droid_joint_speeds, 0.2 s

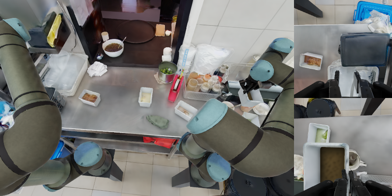R joints 50 -100 106 -100 -95 -39, 402 -502 287, 0 -10 -99, 1 99 -10, 6. L joints 129 -97 87 -88 -97 39, 300 682 405, 17 0 -99, 0 100 0, 30. Camera -141 31 957, 55 3 -84, 9 -100 2

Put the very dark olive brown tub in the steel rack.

[-0.19, -0.06, 0.07, -0.01, 0.00, -0.17, 1.00, 0.00, 0.00, 0.00, 0.00, 0.00, 0.00, 0.66]
